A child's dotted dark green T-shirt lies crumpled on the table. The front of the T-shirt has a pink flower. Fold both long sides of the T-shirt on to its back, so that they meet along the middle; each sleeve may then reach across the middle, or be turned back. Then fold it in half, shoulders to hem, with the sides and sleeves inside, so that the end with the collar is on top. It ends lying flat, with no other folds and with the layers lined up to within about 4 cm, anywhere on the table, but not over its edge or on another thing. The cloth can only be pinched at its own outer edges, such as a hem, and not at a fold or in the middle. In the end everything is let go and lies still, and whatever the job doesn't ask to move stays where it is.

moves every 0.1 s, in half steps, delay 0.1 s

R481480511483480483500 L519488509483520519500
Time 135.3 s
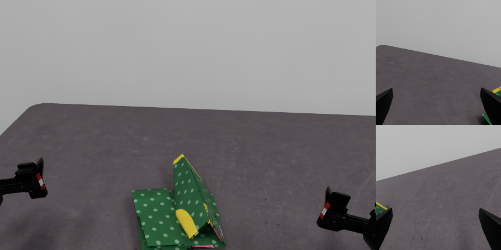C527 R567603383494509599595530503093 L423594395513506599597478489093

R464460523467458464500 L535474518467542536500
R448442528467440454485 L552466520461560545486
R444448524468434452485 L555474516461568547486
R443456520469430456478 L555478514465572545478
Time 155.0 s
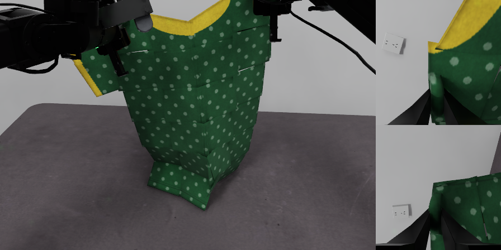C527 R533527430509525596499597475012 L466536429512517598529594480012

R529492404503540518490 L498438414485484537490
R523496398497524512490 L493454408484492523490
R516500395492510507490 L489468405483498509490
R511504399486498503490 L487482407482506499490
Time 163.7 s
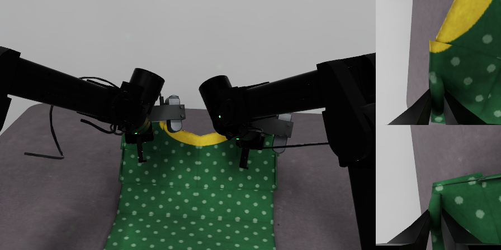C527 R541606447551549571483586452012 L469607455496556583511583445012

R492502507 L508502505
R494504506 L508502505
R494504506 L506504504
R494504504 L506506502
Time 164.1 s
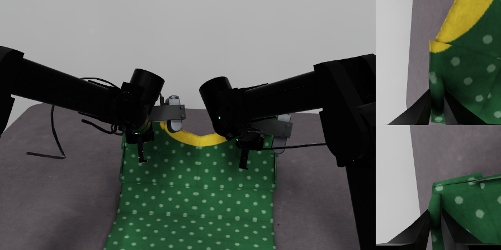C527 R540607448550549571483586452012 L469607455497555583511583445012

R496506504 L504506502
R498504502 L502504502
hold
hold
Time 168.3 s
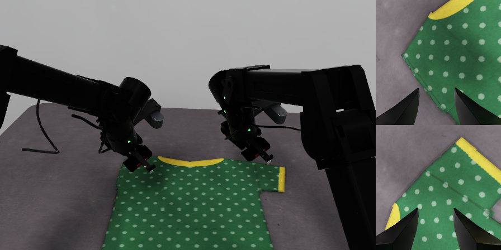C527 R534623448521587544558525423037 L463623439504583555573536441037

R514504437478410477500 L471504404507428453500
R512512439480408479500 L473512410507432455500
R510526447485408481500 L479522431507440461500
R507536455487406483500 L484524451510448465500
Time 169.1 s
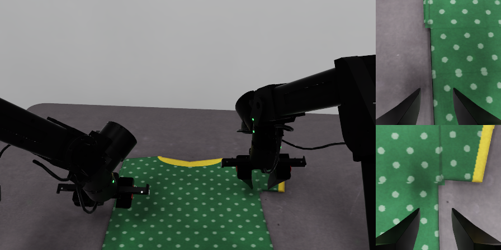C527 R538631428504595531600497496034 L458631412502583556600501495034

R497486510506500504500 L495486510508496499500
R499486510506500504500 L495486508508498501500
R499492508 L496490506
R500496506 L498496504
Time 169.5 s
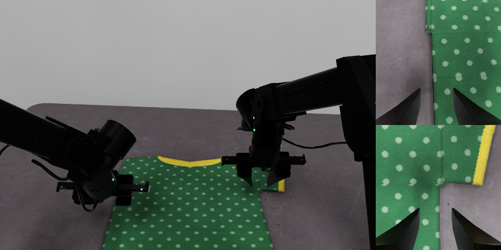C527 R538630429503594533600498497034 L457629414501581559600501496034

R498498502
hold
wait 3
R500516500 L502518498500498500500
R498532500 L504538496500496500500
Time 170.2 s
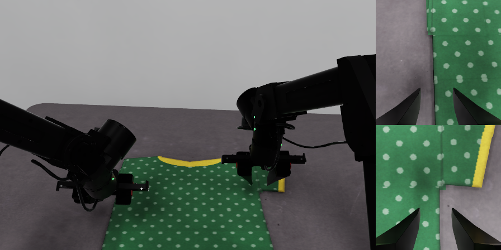C527 R537629429503594534600498497034 L457629414501580560600502496034

R498538498 L504544494
R498538500 L504536498
R498530500 L502524502502496498500
R498522498 L502518502
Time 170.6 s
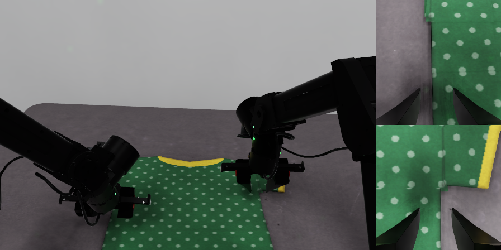C527 R537635429503594535600499497034 L457636413500581559600502497034

R498514498500498498466 L500508500500496498466
R500510498498498498466 L500504500500498498466
R500510498498498500481 L500502500498498500481
R502510496498500500491 L500502500498498500489
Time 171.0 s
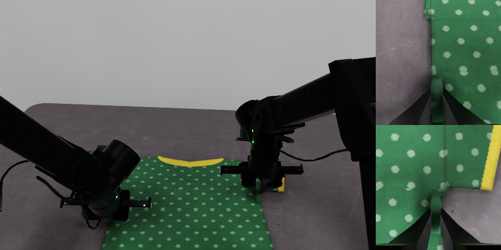C527 R537636430502594535600499498010 L458638413499580560600502498012

R502508498498500498491 L500502498498498500489
R502506498498500498491 L498504498498500500489
R500504498
hold
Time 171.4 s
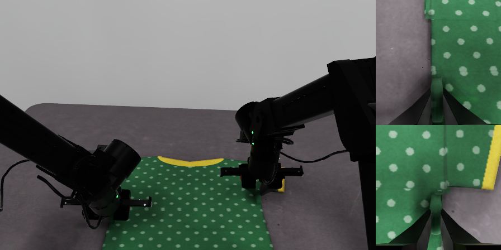C527 R537637429502594535600498498010 L458638413499580559600502499012

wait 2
R492468501499500490491 L500500500499500486490
R486434501499500482491 L500498498500500474490
R462414499500500474491 L502494502502500466490
R445416494498502468491 L506494502501500464490
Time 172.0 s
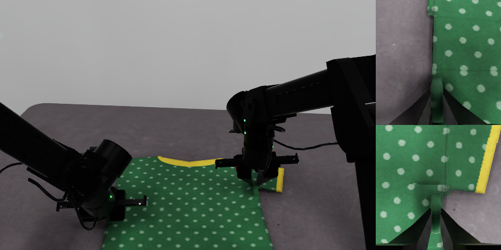C527 R534629431509593535600491499010 L457638412506581559600493499012

R421442492497504464491 L506492502501502464490
R411464490497504464491 L506492502501502464490
R415492490500504466491 L506492504501502464490
R425506491504504468491 L508492501501502464490
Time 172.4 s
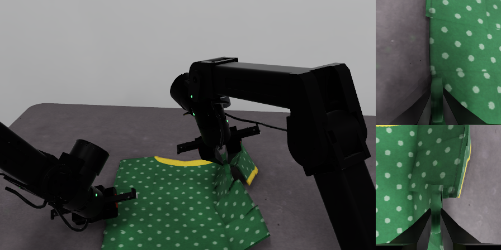C527 R516617431527589536596470501010 L456638412523577559596471500012

R443524494506504471491 L506492502500502478490
R456532495508502475491 L506492502501502490490
R468536500511500479491 L506494502
R474538500511498481491 L504494502
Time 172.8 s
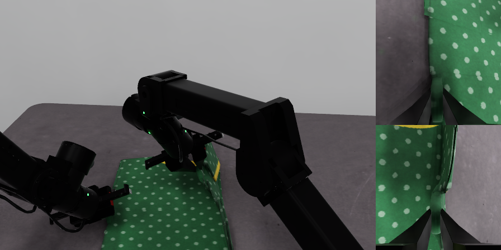C527 R503622431543579543588452500009 L457638412533574558592460500012

R468530498510500495540 L504494502
R468510502514502503540 L504494502
R494460494509488515532 L504496502
R521426480498470522512
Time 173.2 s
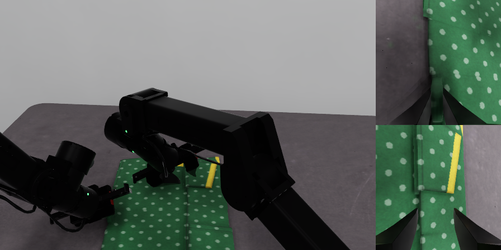C527 R498626428542578546587452502048 L457637413533574559591459500012

R550402470496454532500
R574410463497444536500
R589432453497438536500
R589438452499436536500
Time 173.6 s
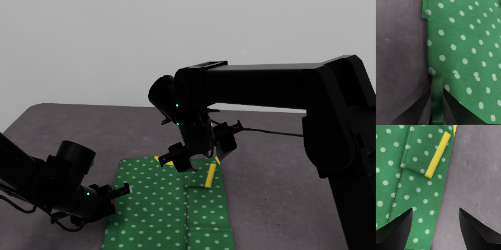C527 R513609420508587549591473532050 L457637413533573559591459500012

R591442449503434536500
R592444445507432536500
R594446441511432537500
R592444439515432539500
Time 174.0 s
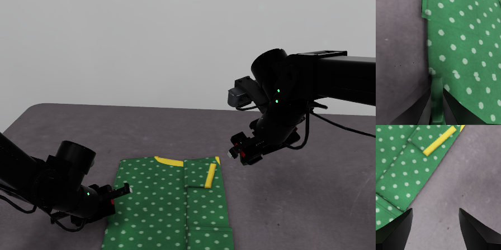C527 R535599409469583546577493563050 L458637413534573559591459499012

R586446436517434537500
R579448432517436537500
R562450439516446533500
R546452449518454529500
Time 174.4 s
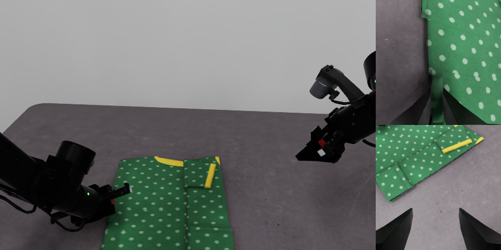C527 R552591401441571538555502583050 L458637413534573559591459499012

R520468467511470519500
R499482482507486512500
R489488491504494506500
R492490497502498506500
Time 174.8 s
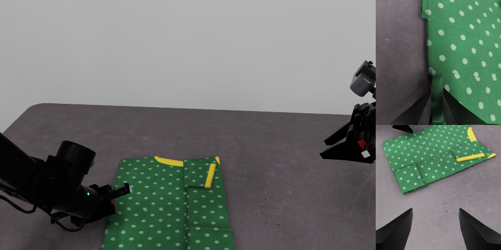C527 R557587396429564531542502591050 L458637413534573559591459499012

R494490496502500506500
R494490496
R496492496
R496498498
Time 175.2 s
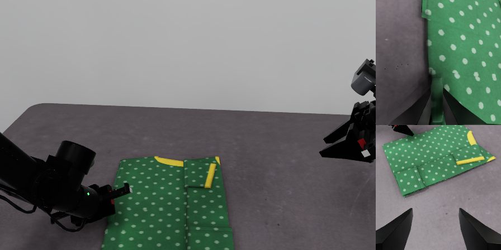C527 R556586396428562532541501591050 L458637413534573559591459499012

L506474500499500516490
L514446501498500534490
L526432498497500548490
L529440492496498554490
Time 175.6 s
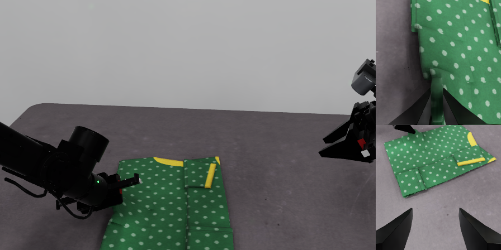C527 R556586396428562532541502591050 L462629414526576560595469498012

L545452489496496558490
L560460492496494560490
L566480491498494558490
L564498491498494556490
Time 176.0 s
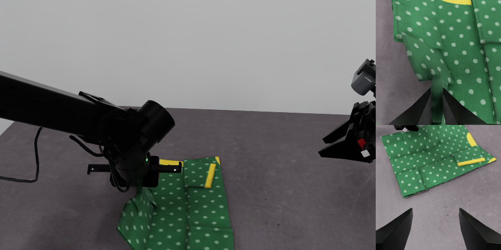C527 R556586396428562532541501591050 L477618414496580559600507497012

L554514494498494550490
L548520495499496546490
L536528495501496540490
L529538492499496536490
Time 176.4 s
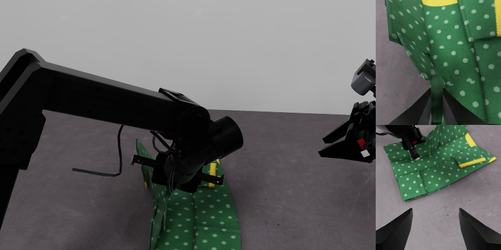C527 R556586396428562532541501591050 L489619414475575561595532498012

L523546490494496530490
L519556487490496525490
L523550482487496513540
L531546480484496501540
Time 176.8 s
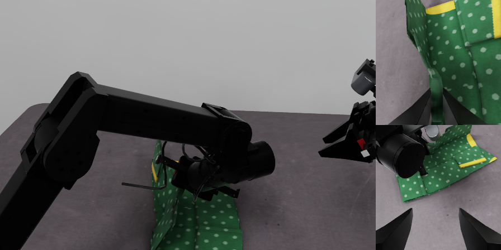C527 R556586396428562532541501591050 L495622415461567564586550500016

L517528485490496501530
L498504496498498504511
L490502499
L492504501
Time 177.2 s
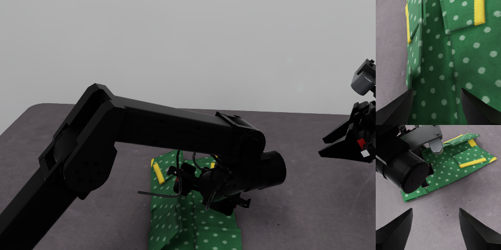C527 R556586396428562532541501591050 L499627413462571560588548498051

L492504501
L492504499
L492502501
L494502500
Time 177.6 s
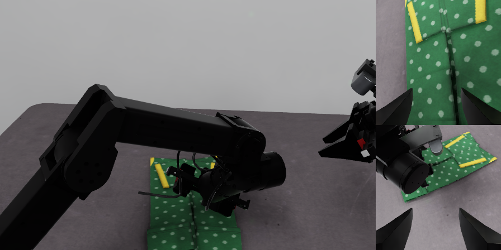C527 R556586396428562532541501591050 L498627413461571559587550498051

hold
hold
hold
hold
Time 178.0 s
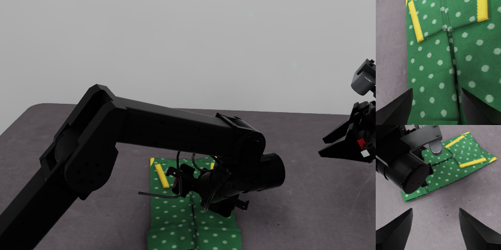C527 R556586396428562532541501591050 L498627413460570559587550498051

hold
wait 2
L500466522497492484500
L501434544496484468500
L476442580493476454489
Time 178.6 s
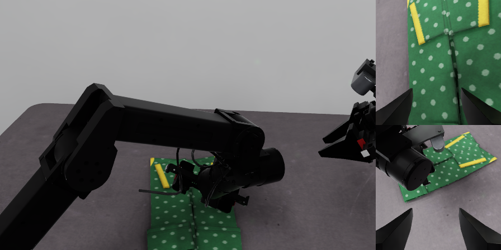C527 R556586396428562532541501591050 L498624415462573558589546501051

L447466606488472451489
L442508608484472449485
L445530604486472449490
L467546577487478457495
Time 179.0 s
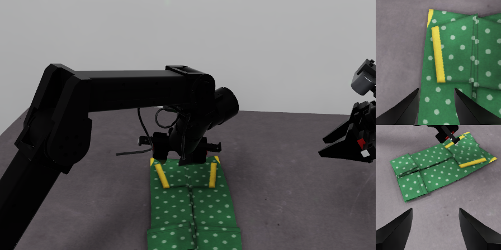C527 R556586396428562532541501591050 L486620435474585545596519520035

L482554557489482463500
L500538526492492478500
L511512509499500488500
L516496501502504494500
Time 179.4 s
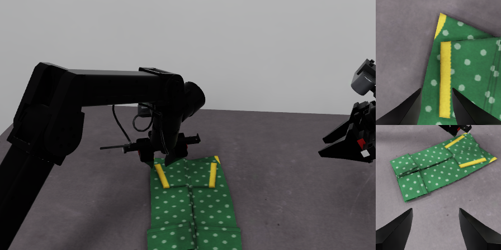C527 R556586396428562532541501591050 L480629444484591537595504531032

L514496501502504494500
L512492503502502494500
L512492503
L508492501
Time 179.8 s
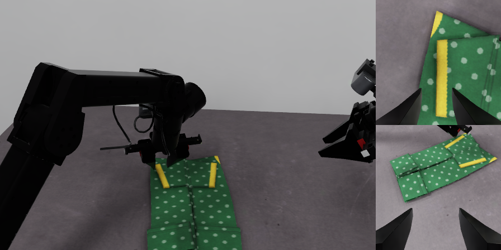C527 R556586396428562532541501591050 L481629444486592537595503530032

L506496500
hold
hold
hold
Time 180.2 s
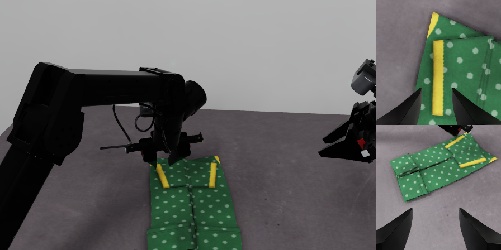C527 R556586396428562532541501591050 L482628444487592538595501530032

hold
L500516502
L498534502500502500500
L498538502
L498534502500504500500
L498526504
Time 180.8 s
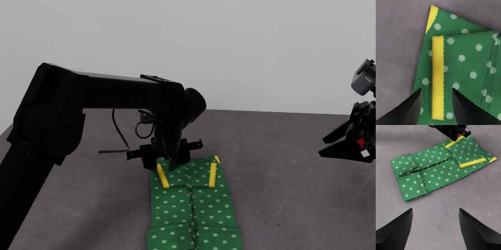C527 R556586396428562532541501591050 L482633444488592538596501529032

L498520502
L498510504500500500468
L496510500498500502468
L496510500498500502483
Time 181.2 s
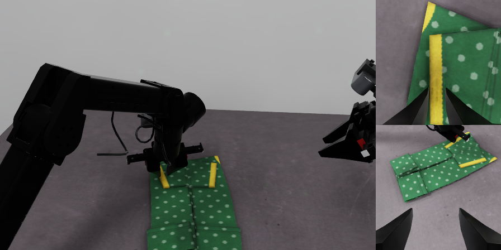C527 R556586396428562532541501591050 L482635444489592539596500528015

L496508500498500502490
L496508500498500502490
L496508500498500502490
L496506500
L496502500
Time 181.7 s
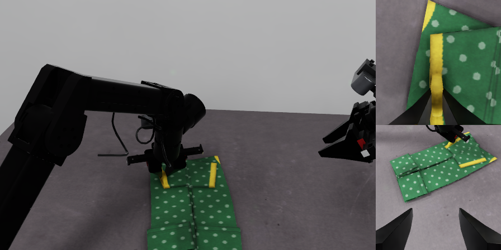C527 R556586396428562532541501591050 L482636444488592538596501527011

hold
hold
L514470501
L530440502502498498490
L528410498
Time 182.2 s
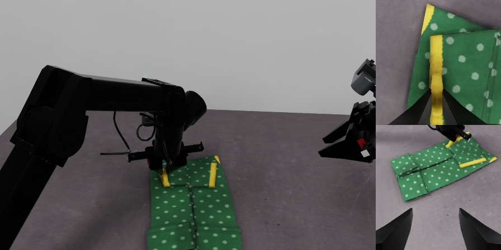C527 R556586396428562532541501591050 L484632445488592538596501527011

L514398493500498498490
L487392491500498500490
L471392488500498498490
L445402488
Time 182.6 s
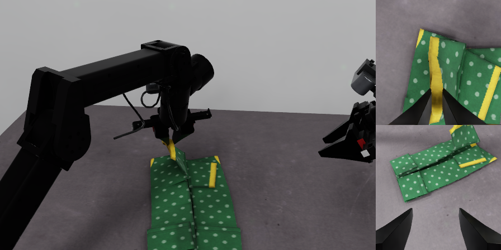C527 R556586396428562532541501591050 L486609446491591541596497528011

L423410488
L403456487496500502490
L395502488
L403540493500502500490
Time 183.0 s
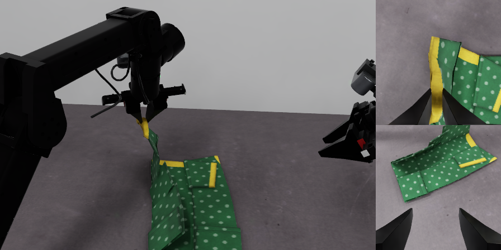C527 R556586396428562532541501591050 L467601442488592537595500530011

L414554500504502500490
L428562501
L434566503506502498490
L448562506506502496490
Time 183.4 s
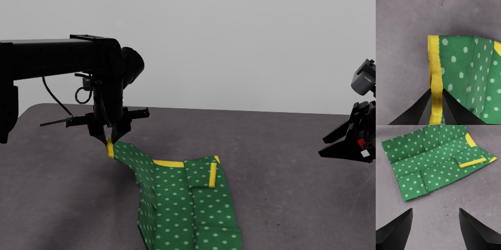C527 R556586396428562532541501591050 L451613440487593535595502530011

L458556507506502496490
L468548506506502496490
L474542506506502498490
L480534505506502498490
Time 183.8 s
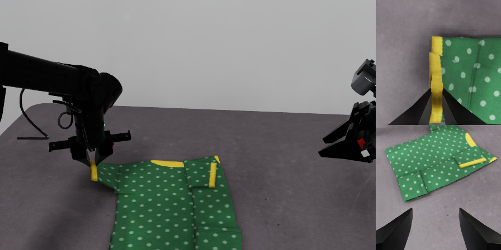C527 R556586396428562532541501591050 L441627439487593535595502530011

L482530505506502498490
L492514507506500496540
L501498508506500498540
L504492506506502498531
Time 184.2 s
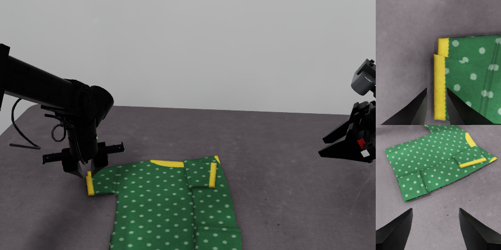C527 R556586396428562532541501591050 L439632439488592536595501530040

L504494504504502498512
L504492504
L504492504
L504494504
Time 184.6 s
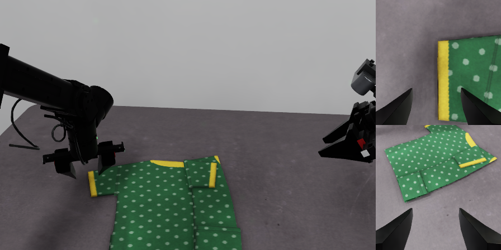C527 R556586396428562532541501591050 L439632439488592537596501529051

L502496502
hold
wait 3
R480518526489512493500 L512472473494504500500
R457538549477526488500 L522442446488508499500
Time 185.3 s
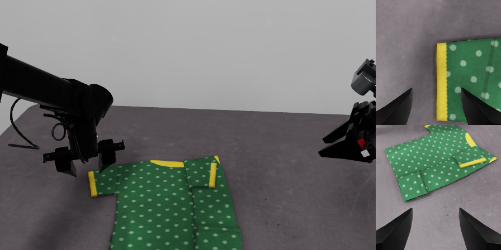C527 R554587396429563531542503591050 L439630439489592537596500529051

R443554576469544482500 L541452403482512497493
R442560590465556480500 L549482372478514500493
R441564598466562478493 L556514358474516500488
R441562600468564478493 L554522362476514498491
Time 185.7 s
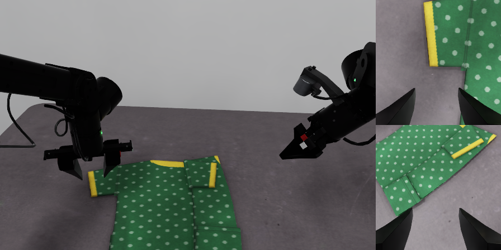C527 R542597408443576532562514578049 L448623421493595529598501519043

R439558601474566480490 L551524368478512498491
R439560599476568480493 L549522372480510497494
R441562597480570479491 L540514391482508497500
R443564594484570479494 L531508408486506497500
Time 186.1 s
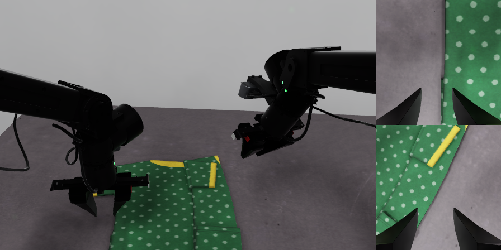C527 R528609425467589533587515547037 L458627396497599516600501508033

R448566586488568479500 L514502449492502499500
R451566578490564479500 L503500480
R464562563493556480500 L496500496
R475558548495548482500 L496500496
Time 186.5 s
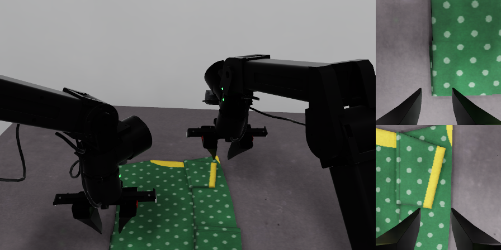C527 R515621441491594533599506510033 L462627388499599512600500505032

R496536526499530486500 L496500498
R509516509501514492500 L496500498
R513502507502506494500
R511500509504504496500
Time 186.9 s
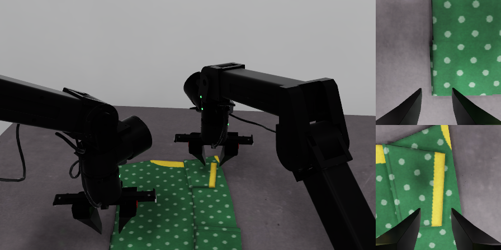C527 R512626445501595531600501495033 L462627388499599512600500506032

R509502509504504496500
R511506509504504496500
R507502508
R504502504
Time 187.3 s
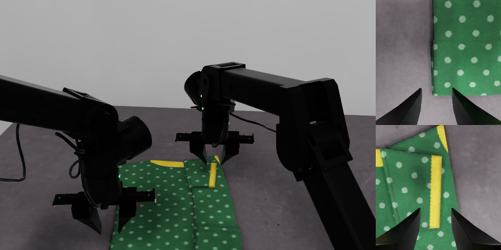C527 R513626446503595533600500493033 L461627387499599512600500506032

hold
hold
hold
R498518500
R498536500502502498500
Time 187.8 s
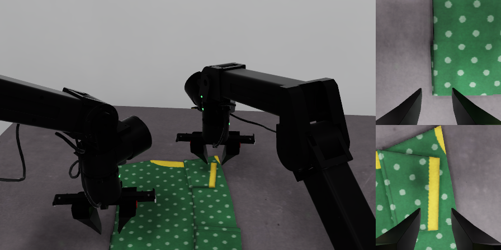C527 R514628446503594533600499493033 L461627388499599512600500506032

R496536500
R494528502
R494518504
R496516502
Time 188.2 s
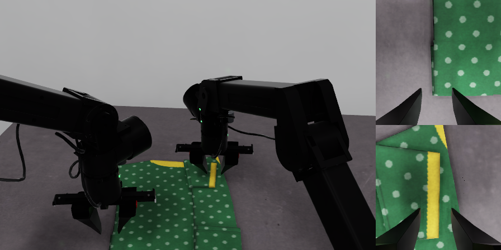C527 R513633446504594533600498492033 L461627388499599512600500506032

R498510500500502502467
R498506500500502500467
R498502500500500500482
R498500500500500500489
